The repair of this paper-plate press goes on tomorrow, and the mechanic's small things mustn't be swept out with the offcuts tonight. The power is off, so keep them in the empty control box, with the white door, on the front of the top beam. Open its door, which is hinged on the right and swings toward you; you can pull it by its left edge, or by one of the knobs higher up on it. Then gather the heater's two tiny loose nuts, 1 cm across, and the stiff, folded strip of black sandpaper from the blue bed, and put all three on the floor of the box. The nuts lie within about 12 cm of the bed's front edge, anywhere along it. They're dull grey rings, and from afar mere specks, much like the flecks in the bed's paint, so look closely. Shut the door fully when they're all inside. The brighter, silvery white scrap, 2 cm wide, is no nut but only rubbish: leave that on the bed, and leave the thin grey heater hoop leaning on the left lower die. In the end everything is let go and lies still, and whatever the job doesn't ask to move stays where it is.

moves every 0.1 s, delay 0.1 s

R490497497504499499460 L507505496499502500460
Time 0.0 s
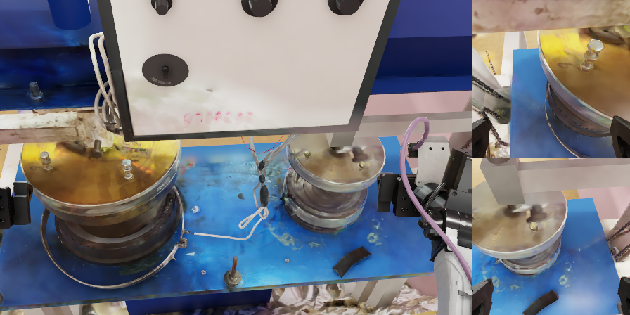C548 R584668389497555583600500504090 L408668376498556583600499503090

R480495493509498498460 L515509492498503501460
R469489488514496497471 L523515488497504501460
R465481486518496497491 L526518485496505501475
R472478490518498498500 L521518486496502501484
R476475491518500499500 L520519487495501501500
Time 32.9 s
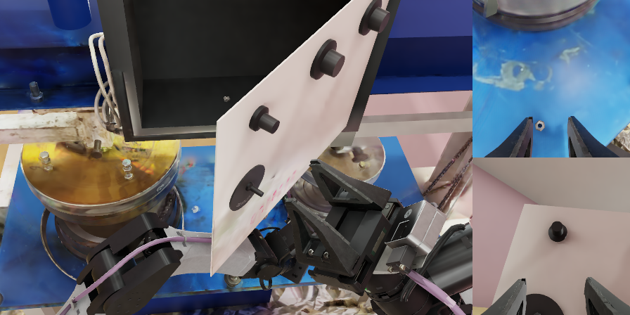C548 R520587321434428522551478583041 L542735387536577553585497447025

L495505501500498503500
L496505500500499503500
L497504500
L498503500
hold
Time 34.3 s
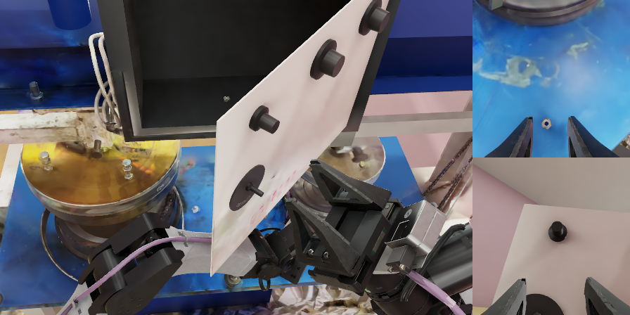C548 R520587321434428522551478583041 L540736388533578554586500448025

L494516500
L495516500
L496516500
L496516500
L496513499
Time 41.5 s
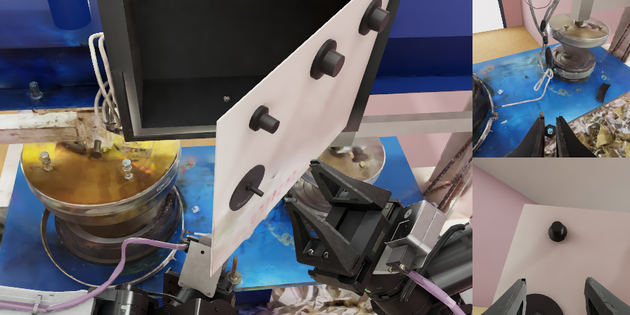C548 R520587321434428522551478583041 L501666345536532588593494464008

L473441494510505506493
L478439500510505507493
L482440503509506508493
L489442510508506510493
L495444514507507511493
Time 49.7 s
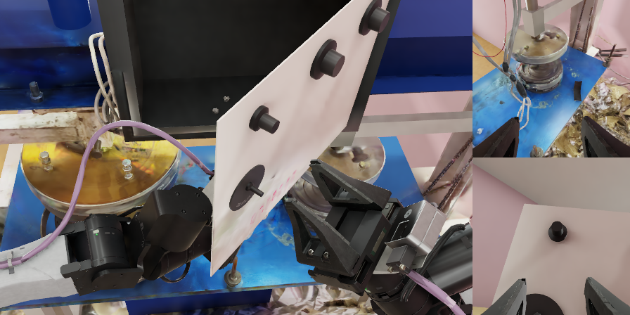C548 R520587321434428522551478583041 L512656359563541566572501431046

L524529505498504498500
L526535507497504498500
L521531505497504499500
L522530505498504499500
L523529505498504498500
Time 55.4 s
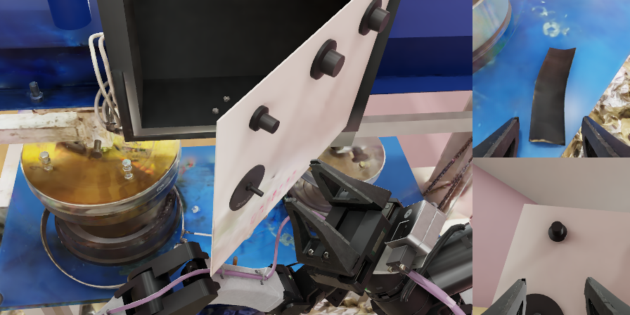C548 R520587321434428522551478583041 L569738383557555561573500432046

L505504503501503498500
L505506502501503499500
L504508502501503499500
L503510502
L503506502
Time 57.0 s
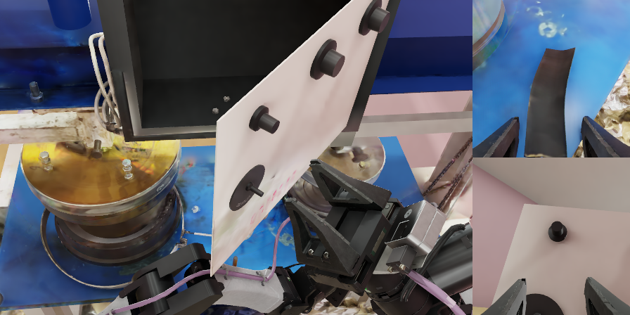C548 R520587321434428522551478583041 L571740384560552560571500430046

L498505499
L498505499
L498505499
L498505499
L498504499
L498504499
L498504499
L498504499
L498504499
L498504499
L498504499
L498504499
L498504499
L498504499499500501460
L498504499499500501460
L498504499499500501473
L498504499499500501472
L498504499499500501472
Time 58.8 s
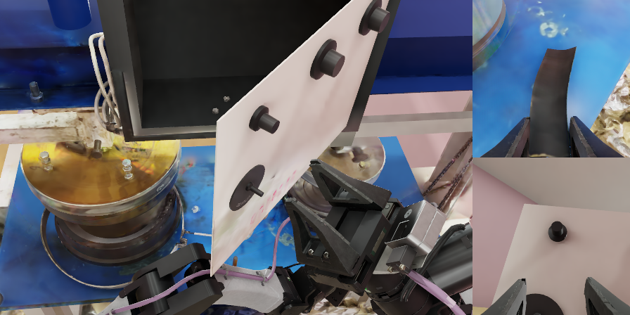C548 R520587321434428522551478583041 L571740384560552561571500430029

L499495499
L500486500
L500486500
L501486500
L500486500
L501486500
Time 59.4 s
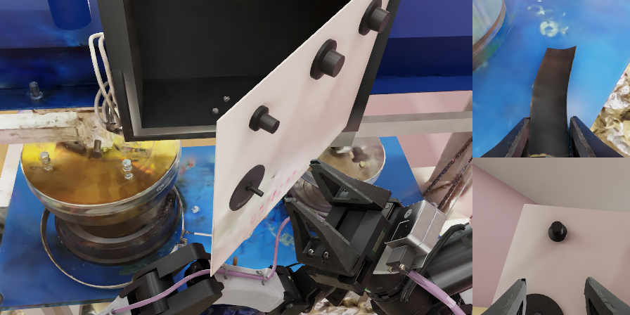C548 R520587321434428522551478583041 L571740384559553560571500430029

L501486500
L501485500
L501485500
L501486500
L502487501
L503488501
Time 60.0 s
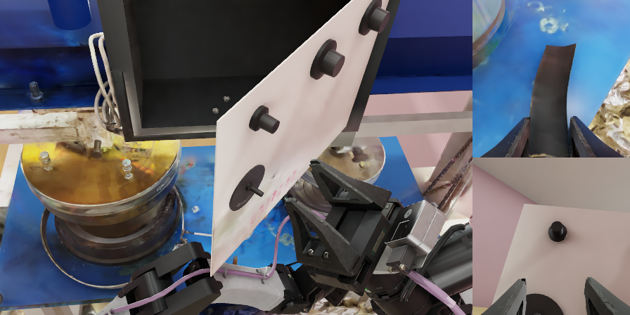C548 R520587321434428522551478583041 L570740384558556559571501430029

L503488502502499497490
L504489502502500497490
L504489502502500497490
L504489502502500497490
L504490502502500497490
L504490502502500497490
L504490502502500497490
L504490502502500497490
L504490502502500497490
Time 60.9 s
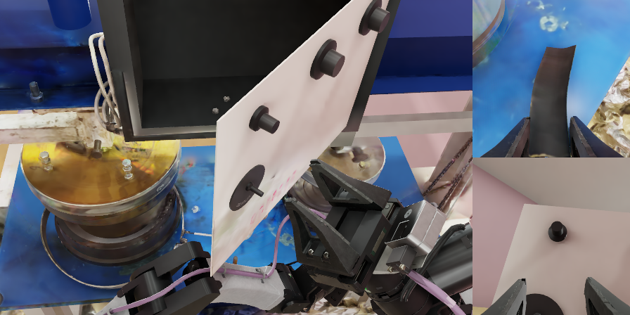C548 R520587321434428522551478583041 L570740383558556559571501429029

L504491502501500497490
L503492502501499497490
L503495501
L502496501
L501498501
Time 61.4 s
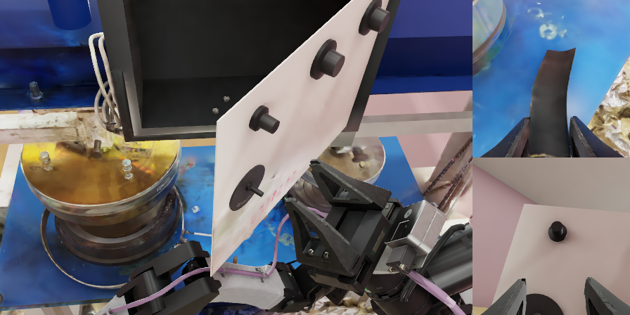C548 R520587321434428522551478583041 L570738384559555559571500429029

hold
hold
hold
hold
hold
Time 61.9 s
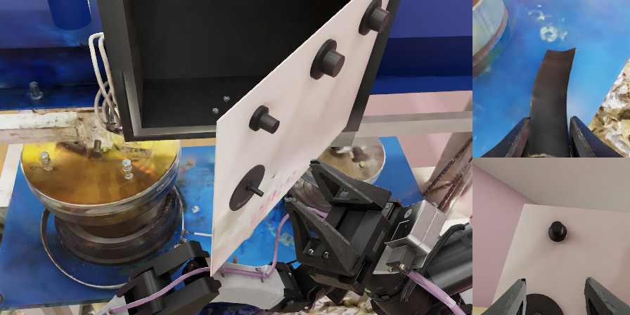C548 R520587321434428522551478583041 L570738384559554560571500430029

hold
L499494499500501499490
L498489497499502499490
L493480493499504498490
L488475489498505498490
L481470484497506497490
L478468482497507497490
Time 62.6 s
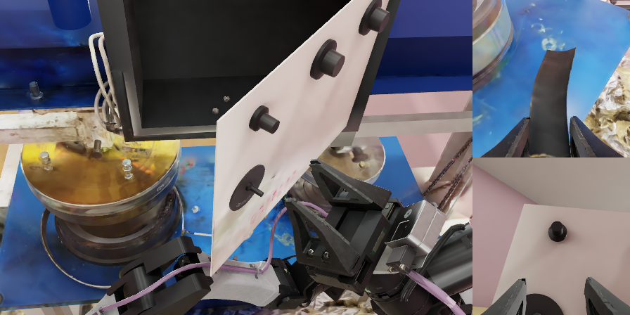C548 R520587321434428522551478583041 L568730382561553559570498429029

L470463478498507497490
L466459475498507496490
L462457473499507496490
L462456472499507496490
L462458471500506497490
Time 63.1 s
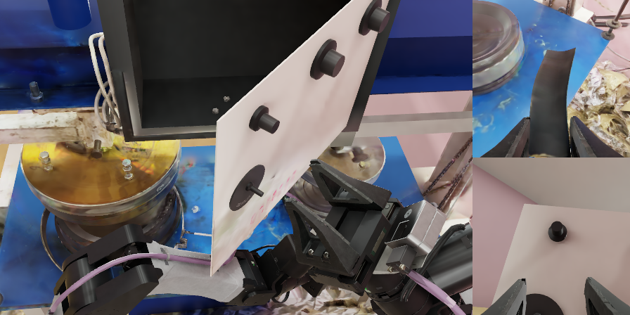C548 R520587321434428522551478583041 L554710374567549555566493425029

L460461471500506498490
L459465471500505500490
L458469469499505502490
L457472470499505503490
L456475472499504504490
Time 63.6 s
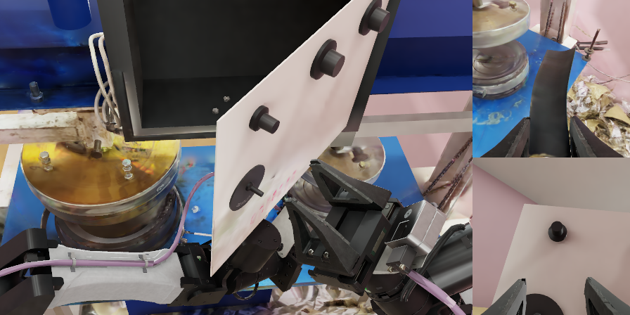C548 R520587321434428522551478583041 L539684364574539555563489423029

L456477474500503505490
L457477475500502506490
L457477477500502507490
L457478480500501508490
L459476483501500508490
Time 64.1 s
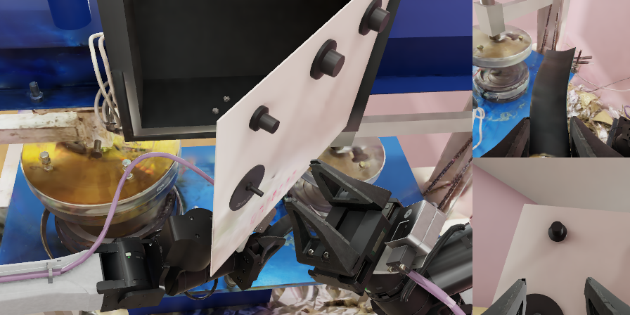C548 R520587321434428522551478583041 L520660353578531554560487421029

L461470484501500507490
L463464487502500506490
L464462490502499507490
L467462493503499508490
L470463496503499509490
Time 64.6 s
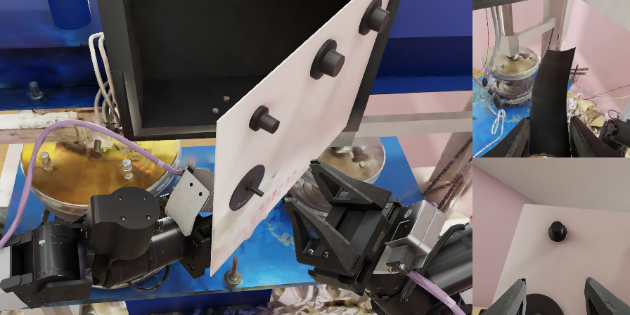C548 R520587321434428522551478583041 L506638347578526557561487422029

L474465502503499510490
L478464506503498510490
L488469514503498511490
L498478521503498513490
L509491527501499515490
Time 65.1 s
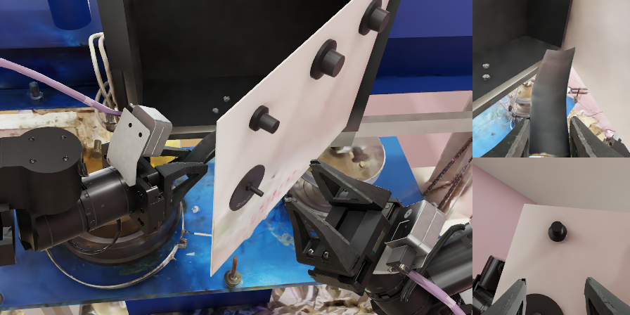C548 R520587321434428522551478583041 L493610348576517562564489424029

L517498529500501516490
L525506532499502516490
L530511534498503515490
L527520524498504514490
L530527524497504513490
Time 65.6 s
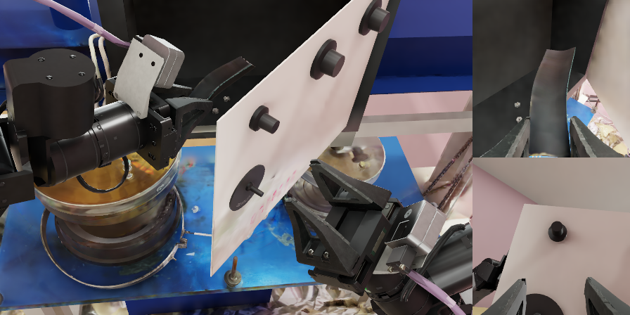C548 R520587321434428522551478583041 L495599362571519568570495429029

L532530527496504513490
L532525530497503511490
L535532533496503511490
L536540532495504512490
L535541532496504512490
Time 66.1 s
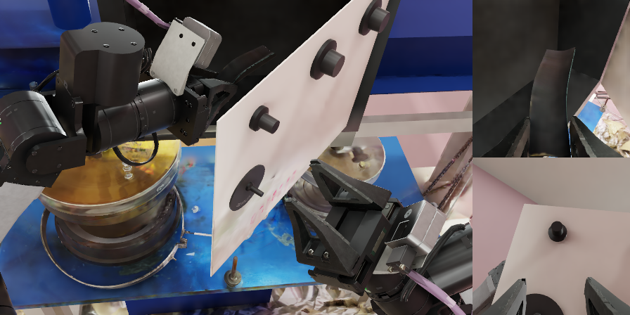C548 R520587321434428522551478583041 L502602372569525568571499429029

L530535525496504510490
L527534521496504509490
L523531517497504508490
L521531517497503507490
L522531516497503507490
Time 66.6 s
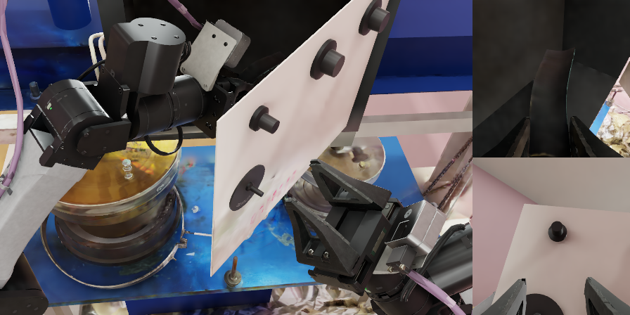C548 R520587321434428522551478583041 L508609380567531567571501429029

L523532517497503507490
L522531516497503507490
L521530516497503507490
L521530515497503506490
L521529514497503506490
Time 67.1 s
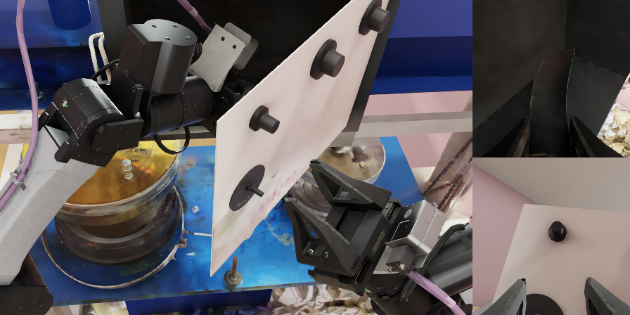C548 R520587321434428522551478583041 L510612383566533567571502429029

L520528514497503506490
L518525512497503505490
L517524511497503505490
L515520509498503504490
L514519508498503504490
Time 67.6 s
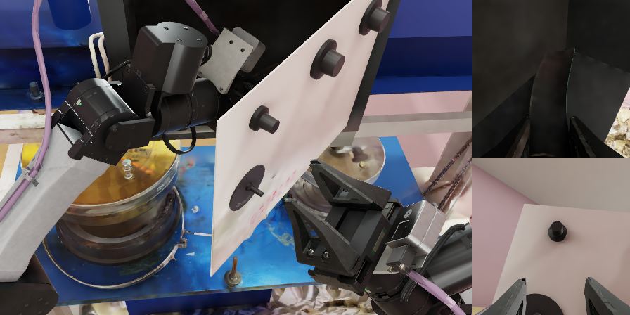C548 R520587321434428522551478583041 L512615385566535567571503429029

L514519508498503504490
L514520508498503504490
L512519507498503504490
L509515505498502503490
L504507503
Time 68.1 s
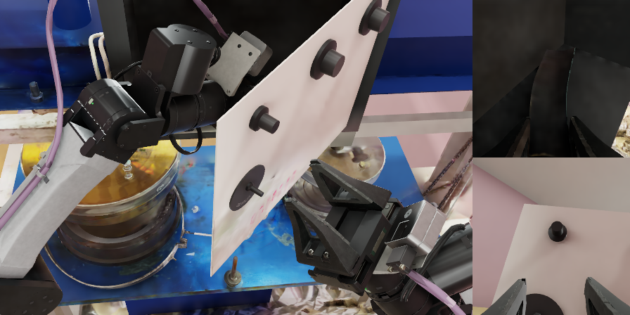C548 R520587321434428522551478583041 L514619387566538565569503428029

L501501500
L499498499
L499498499
L499498499
L499498499
L499498499
L499498500
L499498500
L499498499
L499498499
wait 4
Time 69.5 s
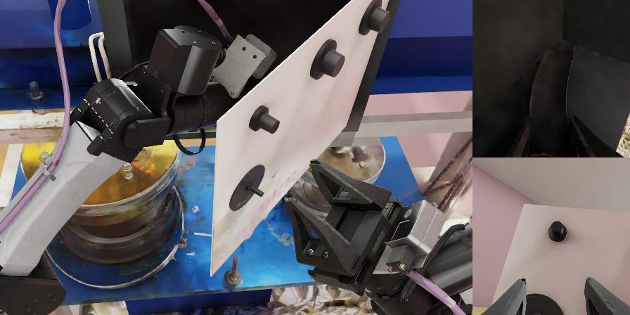C548 R520587321434428522551478583041 L515620387566539564568504427028

hold
hold
R500503500499500500465 L500500499500500500518
R500507500498500500465 L500500499500500500518
R501513500497500500483 L499500500500500500516
R502518500496499501500
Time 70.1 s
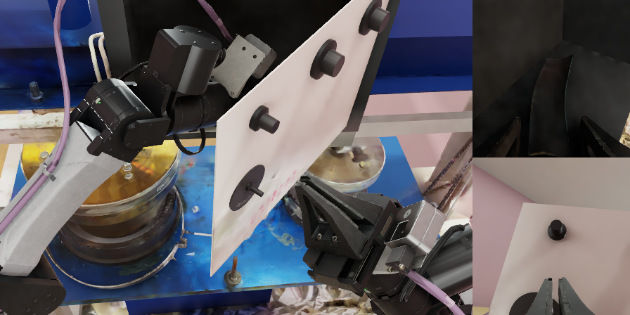C548 R520588321434428523552479583004 L515620387566539564568504427044

R503520501495499502500 L491492491501497499500
R504518502495500503500 L483483482502495498500
R504515502495500503500 L474477474502494497500
R505511503495500503500 L468474467502495496500
R505510503496500503500 L465477467501495497500
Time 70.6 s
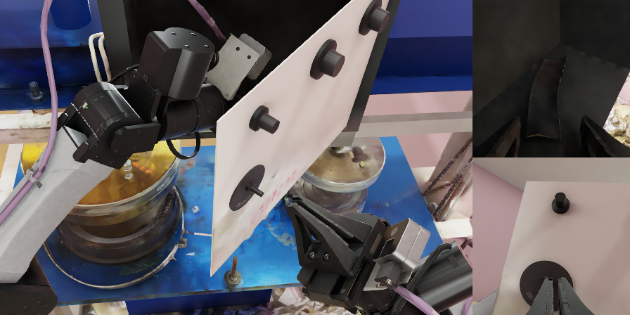C548 R520596321433430526551483584004 L512615382566536566570504428045

R505507503497500503500 L473487477500496499500
R503508502497500502500 L474495478499498499500
R502509501497499502500 L473502477498500500500
R501512501496499502500 L469502472498502500500
R501509501497499502500 L475494477
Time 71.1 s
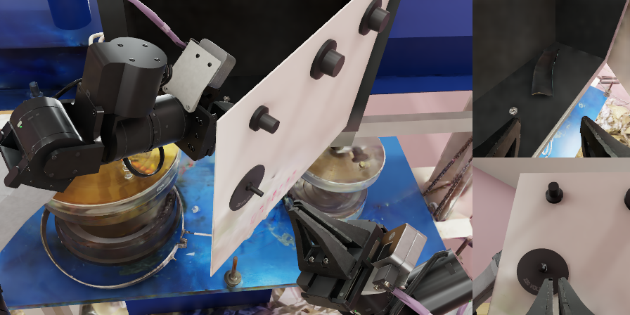C548 R520599322435430529552487584004 L502609370567533567570503429045

R501509502497498502500 L473496479500502497500
R501509502497498503500 L472504480499503498500
R500512502496498502500 L468510479499504499500
R500509501497499502500 L475503482500504498500
R500508502497499502500 L471499486501503496500
